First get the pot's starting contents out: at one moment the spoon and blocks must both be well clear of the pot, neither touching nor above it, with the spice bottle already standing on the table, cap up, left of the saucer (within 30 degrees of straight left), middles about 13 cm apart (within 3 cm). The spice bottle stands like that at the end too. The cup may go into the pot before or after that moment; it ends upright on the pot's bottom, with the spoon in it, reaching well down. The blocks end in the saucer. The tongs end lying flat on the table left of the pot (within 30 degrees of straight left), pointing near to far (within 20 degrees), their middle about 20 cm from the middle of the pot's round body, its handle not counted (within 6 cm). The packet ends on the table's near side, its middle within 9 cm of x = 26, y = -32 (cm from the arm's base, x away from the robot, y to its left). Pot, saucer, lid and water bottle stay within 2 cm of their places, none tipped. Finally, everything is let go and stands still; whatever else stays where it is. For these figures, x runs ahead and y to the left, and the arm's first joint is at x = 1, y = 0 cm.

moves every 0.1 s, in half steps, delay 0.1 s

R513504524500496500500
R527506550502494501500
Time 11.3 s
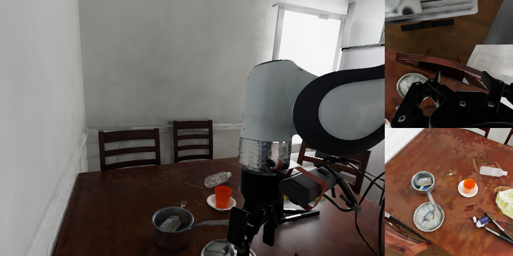C513 R533582337500599486426491434087e642476315

R538508576502490501500
R547508594504488501500
R552508598506486502500
R543504575505490504500
R544502573505490504500
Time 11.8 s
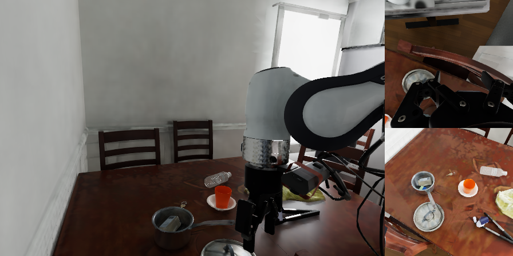C513 R539584349502599485429491430087e642476315

R545502576505488504500
R551502587508486503500
R542502573506488502500
R544502573506490502500
R544504578506488502500
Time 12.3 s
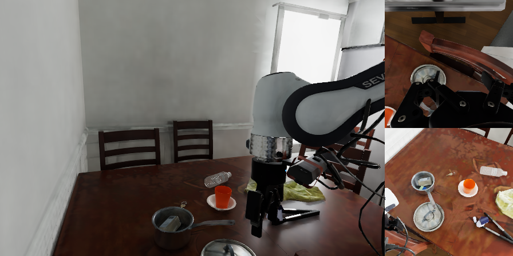C513 R546586362502599487434491426087e643476315

R549504588506486502500
R542504573505490504500
R544504573505490504500
R544506578506488502500
R550508586506486502500
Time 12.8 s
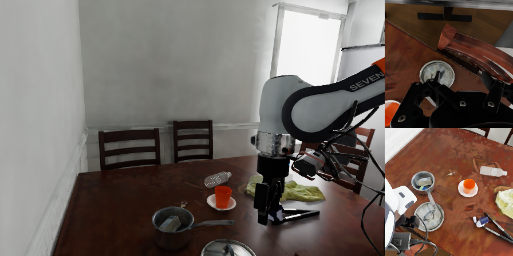C513 R553587374501599489438492422087e643476316

R540506572504488501500
R541508574503488499500
R542510579504488499500
R546510591504486499500
R536508577503490499500
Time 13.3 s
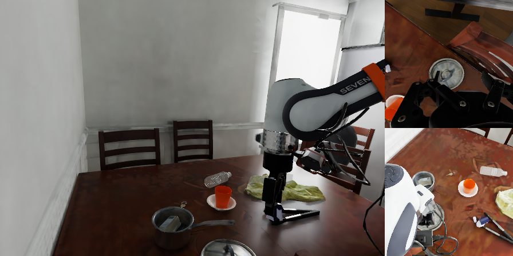C513 R561589387501600491444493418087e642475317

R537506579503488499500
R538504584503488499500
R542506594504486499500
R535504581503488499500
R538504584503488499500
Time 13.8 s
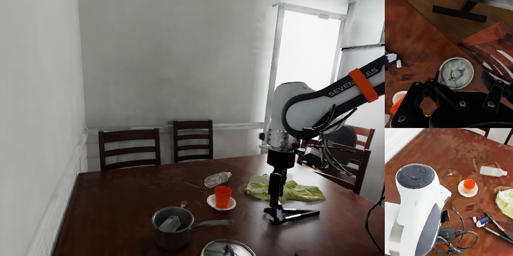C513 R568591400500600493449494414087e638474321

R539506586503488499500
R546506597504486499500
R538504582503490497500
R540506583503488497500
R541506587503488497500
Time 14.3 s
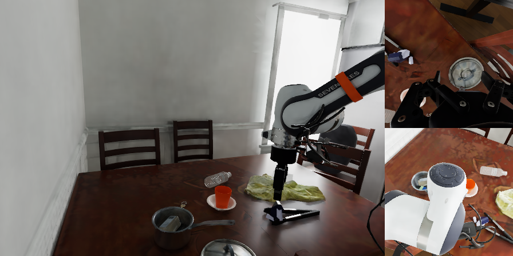C513 R574592413500600494454494411087e634473327

R546508597505486498500
R540506583503488499500
R541506585503488497500
R543506588503488497500
R546506597505486498500
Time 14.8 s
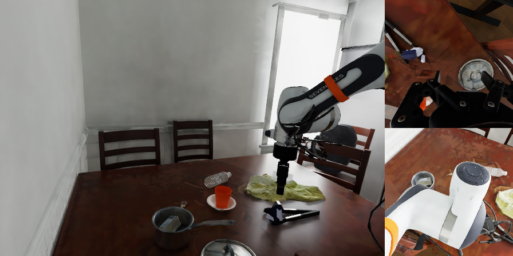C513 R581594425500600495460496408087e630472334

R540506583503488499500
R541506585503488499500
R541508587503488499500
R542508596502488501500
R533506580502490501500
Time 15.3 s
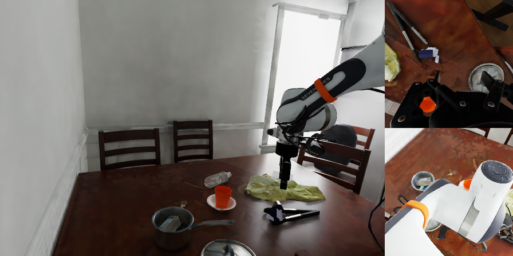C513 R589596439501600498467498406087e625472341

R536510583502490501500
R536512588502490501500
R540514595504488501500
R535510581502490501500
R529532572502492501500
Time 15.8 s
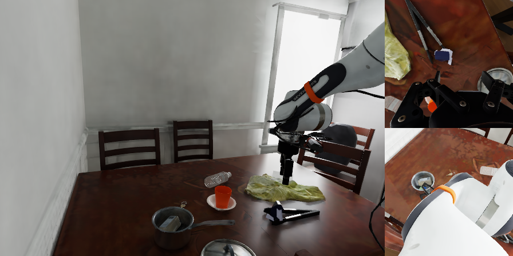C513 R596598452501600499472499404087e619474350

R522546561502492501500
R521556554502494501500
R520554550
R515538542500496500500
R509530533
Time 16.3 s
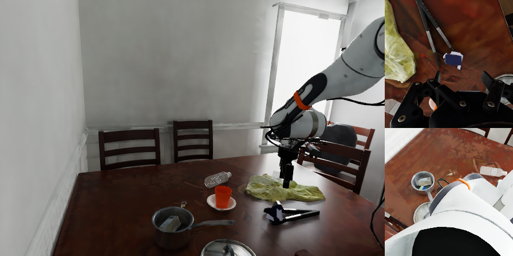C513 R600606460501600499476500403087e612476359

R504524525
R501522520
R501520515
R499518515
R499518515
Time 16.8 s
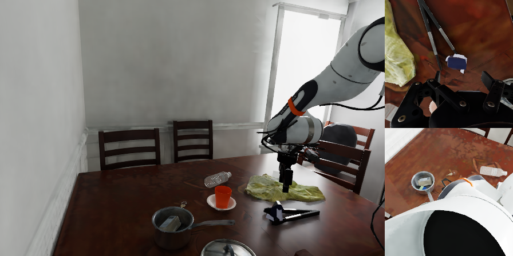C513 R601612461502600499477499403087e609479364

R497516514
R499516515
R500510513
R500504513
R498500512
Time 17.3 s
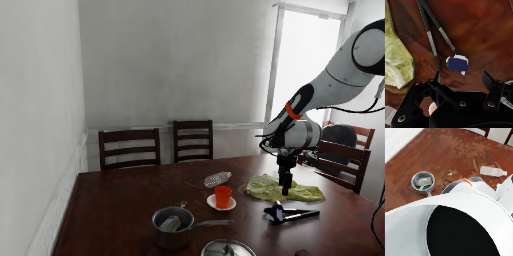C513 R601615462502600499477499403087e607480365

R498496512
R498496512
R498496512
R498496512
R498496512
R498496512
R499498508
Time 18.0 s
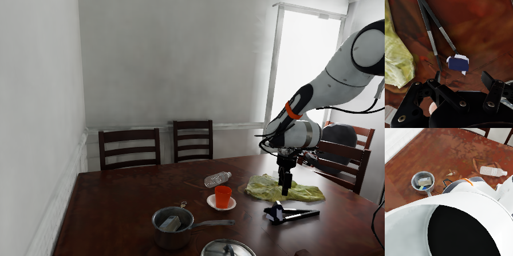C513 R601615462501600499477500403087e607480366

R499500504
hold
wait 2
R501524498
R501546496500502500500
R503566492
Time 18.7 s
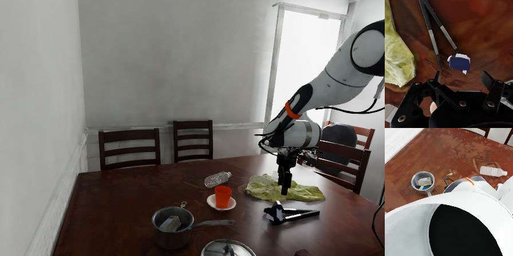C513 R600615463500600500477500403087e607481367

R503572491500504500500
R504564489
R503552491
R503538492
R502530494
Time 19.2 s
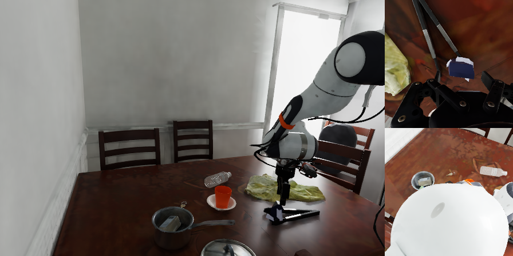C513 R600627462500600500475500403087e603484373

R502520494
R501516496
R501516496
R501516496
R501518496
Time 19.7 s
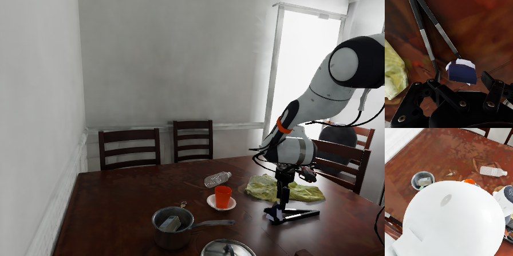C513 R600631462500600500475500403087e602486375

R501514496
R501510498
hold
R500500500500500500460
R500498500500500500460
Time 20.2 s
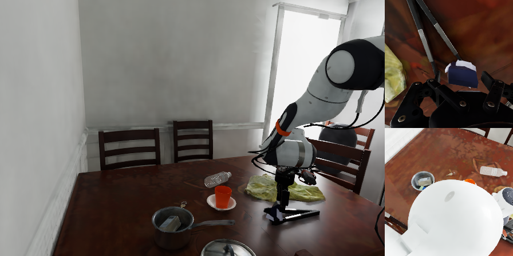C513 R601634462500600500475500403086e601487376

R500498500500500500460
R500498500500500500460
R500498500500500500460
R500498500500500500460
R501498498500500500460
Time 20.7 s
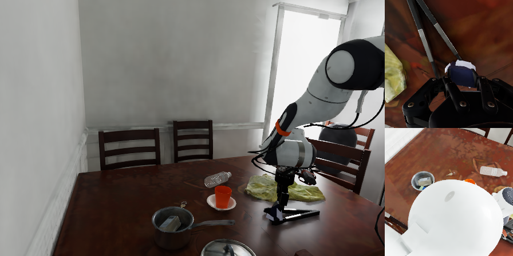C513 R601633462500600500475500403046e601487376

R501498498500500500460
R501498498500500500460
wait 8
R501472498
R501446498
R504404495
R505370487
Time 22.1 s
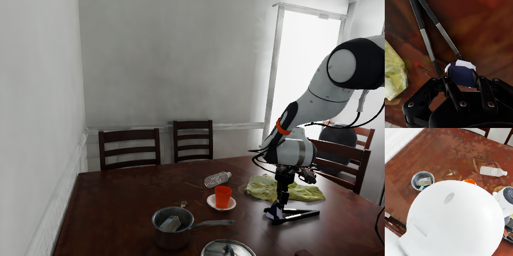C513 R601631463500600500476500403045e603486375

R521384461
R537412435
R548448415
R557478402
R558494400
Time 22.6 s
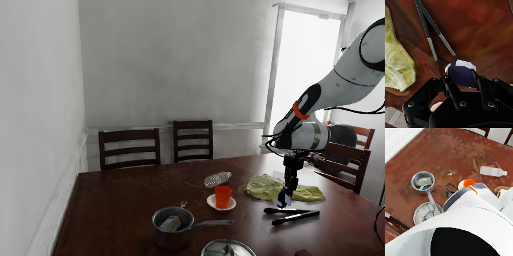C513 R607615459500600501476501403045e611478363

R559498402
R561502407
R562504412
R561506414
R544528431
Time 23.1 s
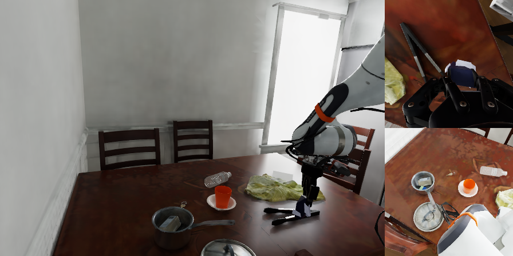C513 R619616443501600498475499403045e619475354

R529544449
R517554464
R511556476
R511546487
R508542496
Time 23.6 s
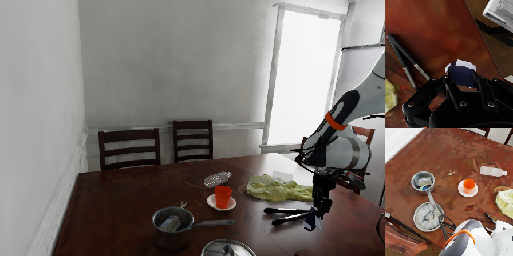C513 R624623435499600500475499403045e621474353

R502536501
R499534504
R497532503
R499530504
R498528506
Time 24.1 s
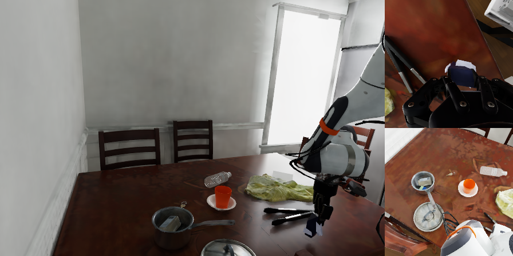C513 R625629434499600499475499403045e618476358

R500526506
R500522506
R501516509
R503512510
R502508511
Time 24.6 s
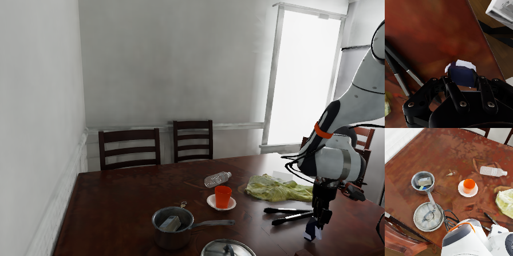C513 R625632433499600499475499403045e615477361

R503504510
R503504510
R503504510
R503504510
R503504510
R504504508
R504504508
R504504508
R502504507
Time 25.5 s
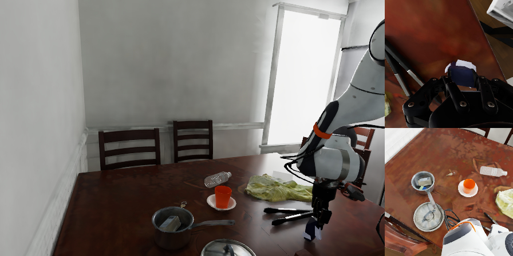C513 R625632434499600499475499403045e615477362

R502504507
R502504505
R502504505
R502502505
R502502505
R502502505
R502502505
R502502505
R502502505
R501502503
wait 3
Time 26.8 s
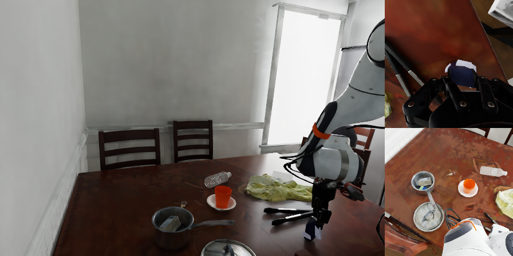C513 R625633434500600500475500403045e614478363

hold
hold
R500500500500500500531
R500500500500500500531
R500500500500500500531
R500500500500500500524
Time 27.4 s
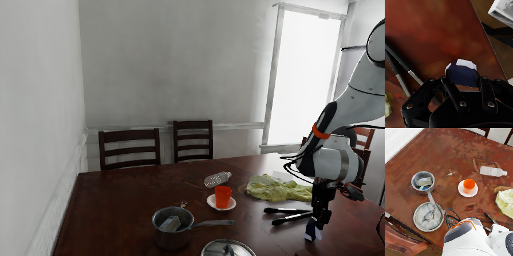C513 R625633434500600500475500403056e614478363

R500500500500500500515
R500500500500500500506
hold
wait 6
R500472500
R500444500
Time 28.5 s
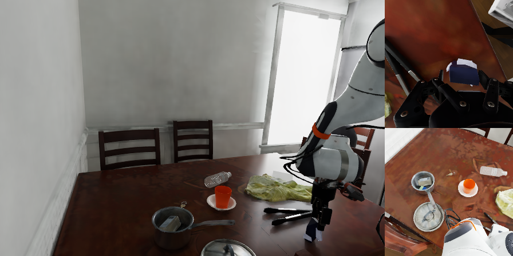C513 R625633435500600500475500403076e615477362

R501412522500492500500
R496388539499486502500
R493406561499480504500
R496434575499474504500
R502468582497470501500
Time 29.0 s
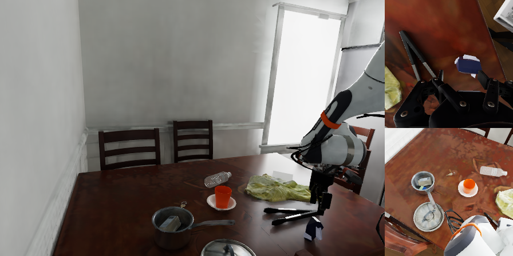C513 R626620443500600502483502401076e619475357

R504492559494476500500
R508506565492476497500
R509510574492472497500
R508508588494468498500
R508506571494476498500
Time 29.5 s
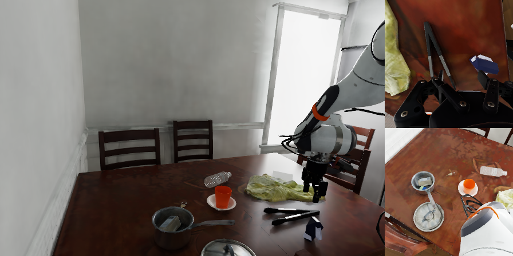C513 R627616457499600503500503400076e616478363

R508518571494476498500
R508526567494478498500
R507530564494478498500
R507530558494480498500
R504524542494486500500
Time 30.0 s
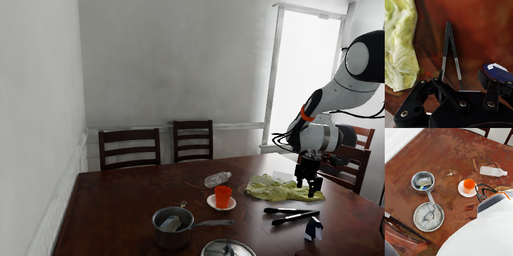C513 R628619470500600503515503401076e611483373

R501526526494492500500
R500526513494496500500
R499524504496498501500
R497522501
R497520501
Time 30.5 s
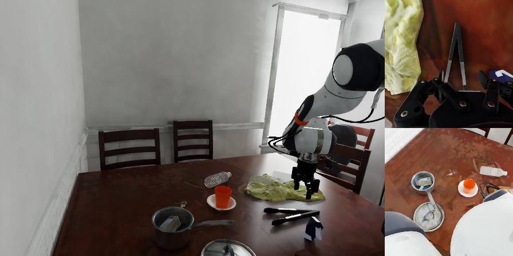C513 R628624474501600501520501402076e609488380

R499518504
R501518504
R502516507
R502512507
R502506505
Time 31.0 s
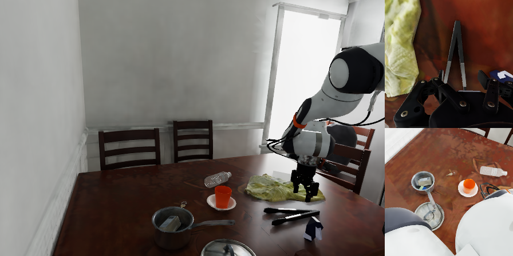C513 R628628474500600500520500402076e609489382

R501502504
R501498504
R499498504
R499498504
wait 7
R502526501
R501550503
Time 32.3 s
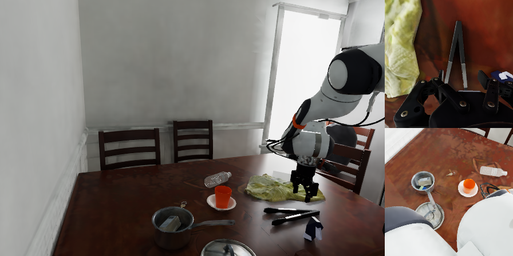C513 R628629474500600500520500402076e609490383

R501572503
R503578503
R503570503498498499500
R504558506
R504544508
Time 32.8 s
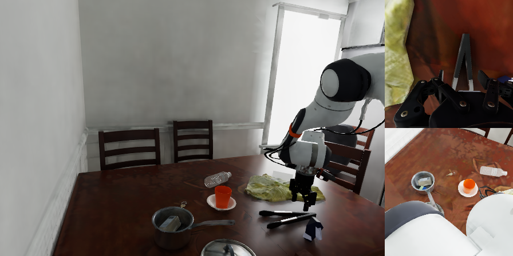C513 R628640474500600500520500402076e608495389

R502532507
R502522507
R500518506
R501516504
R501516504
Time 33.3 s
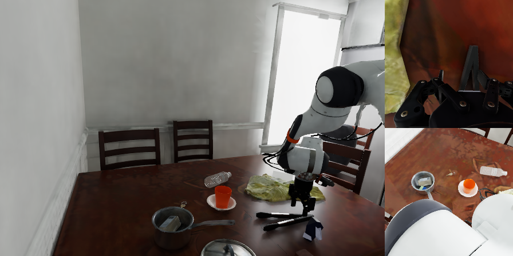C513 R628646474500600499520499402076e608499392

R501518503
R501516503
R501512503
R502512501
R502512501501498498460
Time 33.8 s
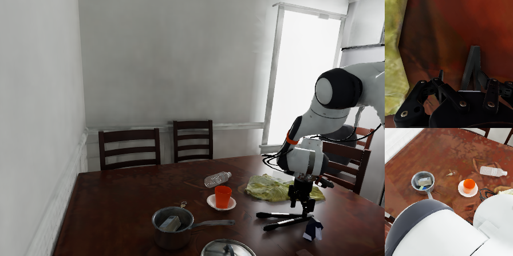C513 R628647474499600500520500402076e608500393

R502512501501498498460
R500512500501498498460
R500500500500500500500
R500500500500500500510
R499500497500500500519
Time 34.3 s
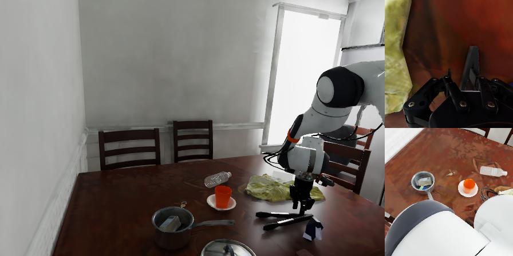C513 R628645475499600500519501402041e609499393

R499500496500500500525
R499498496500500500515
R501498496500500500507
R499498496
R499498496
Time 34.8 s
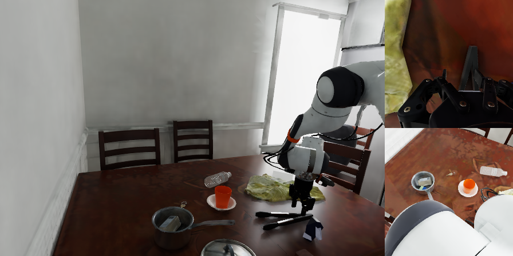C513 R628646475499600500519500402063e609499392

R499498496
R499498496
R499498496
R499498496
R499498496
R499498496
R499498496
R499498496
R499498497
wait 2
R501496498
R501496498
R501496498
R500496500
R500496500
R499472497500500500505
R497448497500500500505
R478438484500498500509
R465440468496496499505
R454450456495494496500
R454460451493496495500
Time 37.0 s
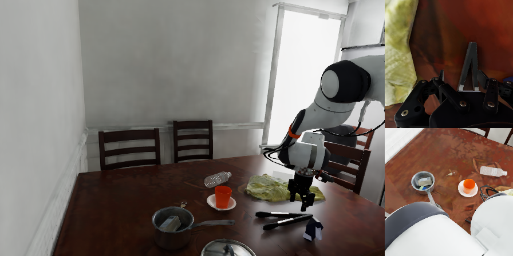C513 R626639475498600502521503402074e609495389

R468472459495498496500
R479480465495498496500
R488484470495500496500
R490486475496500494500
R489486477496500494500
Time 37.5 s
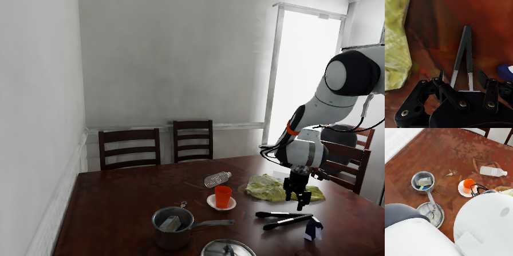C513 R619636470498600501523502403074e608491384

R489486479498500495500
R488486481
R490486481498500495500
R493486485
R498488489
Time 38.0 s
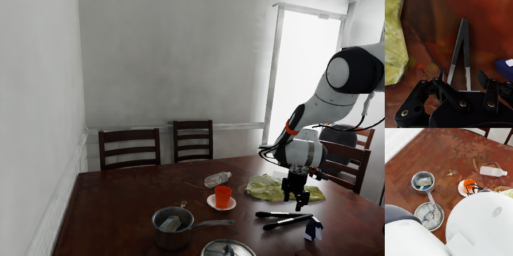C513 R616635468498600500524501403074e607490382

R503490492
R506490494
R506492494
R506492494
R506492496
R506492496
R506490496
R506490496
R506490496
R506492496
R506492496
R504492495
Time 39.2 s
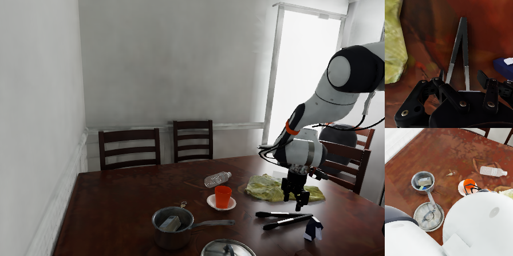C513 R615635467499600500524501403074e607489381

R501494496
R501494496
R501494496
R503494497
R503494497
R501496496
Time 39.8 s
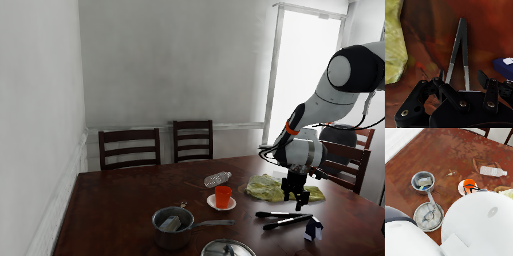C513 R615634467499600500524500403074e607489381

R501496496
R501498496
R501498496
R501498496
R501496496
R501496496
R501496498
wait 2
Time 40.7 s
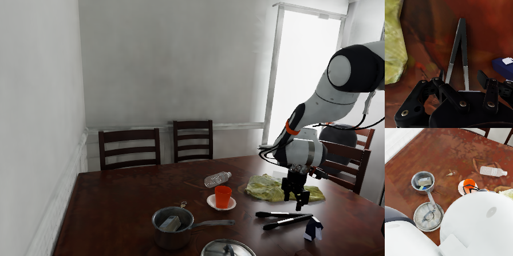C513 R616634467500600500524500403074e606489381

R501518496
R503536497498502499500
R503552499
R503560503500504500500
R499558508
R500554511
R502546513
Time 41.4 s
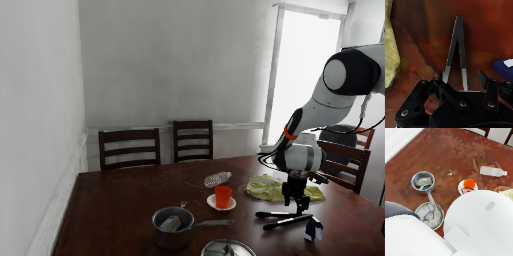C513 R616640464501600499523499403074e605491383

R501540515
R500532517
R499532519
R499532521
R499536521
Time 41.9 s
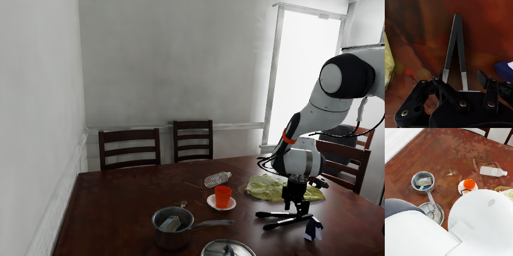C513 R616644464502600499522498402074e605493385

R499536521
R499532519
R499526519
R499520519503498503460
R497518520503498503460
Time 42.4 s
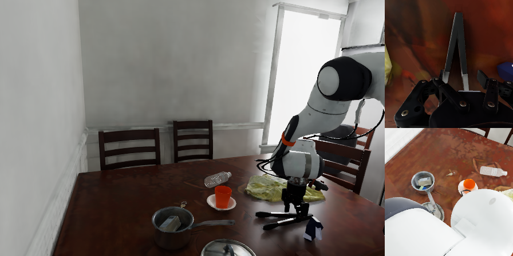C513 R616646464502600499521498402073e605495387

R498518518502498505460
R498520512501500504460
R501524504499500504460
R501526503497500503460
R499528502497498503467
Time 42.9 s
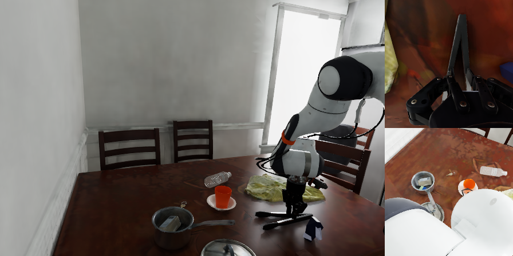C513 R616645466501600501521500402028e605494387

R499530502497498503477
R499526502497498503487e499518519
R499526502
R500522506
R497518508
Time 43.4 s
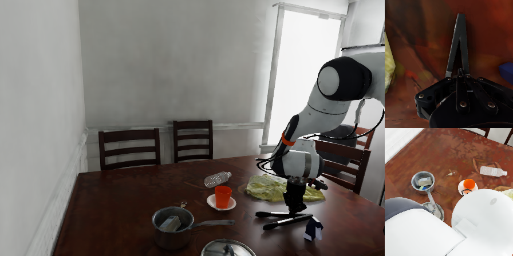C513 R616646465501600500521499402000e605495387

R497518508
R497518508
R497518508
R497518508
R499516508
R499514508
R502508507
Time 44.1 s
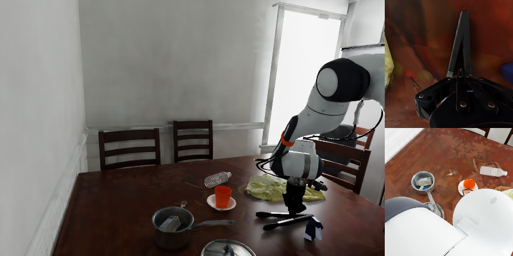C513 R616647465501600499522499402000e605495388

R500504506
R498500506
R499500504
R499500504
R499500504
R499500504
R499500504
R499500504
hold
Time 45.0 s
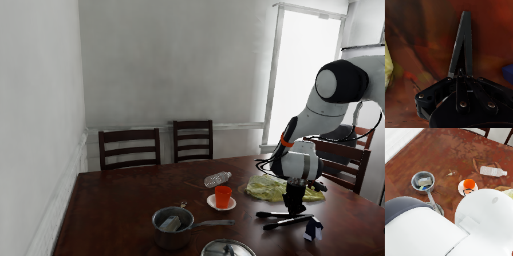C513 R616648466500600499522499402000e605496389

hold
hold
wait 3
R500478500
R500456500
R500434500
